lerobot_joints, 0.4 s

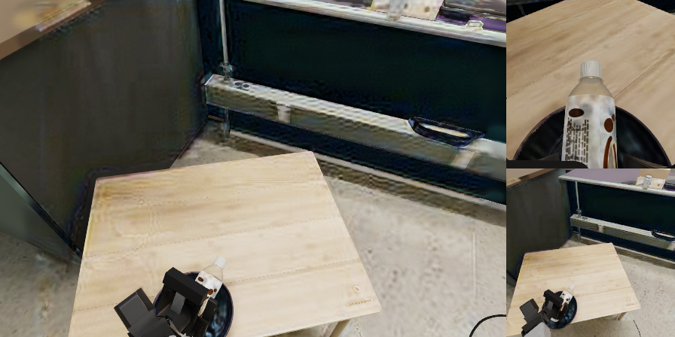R joints 39 107 75 -31 49 61, 386 177 76, 70 -41 -59, -54 -84 -5, 74. Camera 151 71 856, 65 -6 -76, -6 -100 3
{"j1.pos": 38.6, "j2.pos": 107.0, "j3.pos": 74.6, "j4.pos": -31.3, "j5.pos": 48.7, "j6.pos": 60.7, "grip.pos": 100}

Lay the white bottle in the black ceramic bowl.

{"j1.pos": 47.7, "j2.pos": 102.2, "j3.pos": 86.8, "j4.pos": -57.9, "j5.pos": 52.1, "j6.pos": 74.0, "grip.pos": 99}
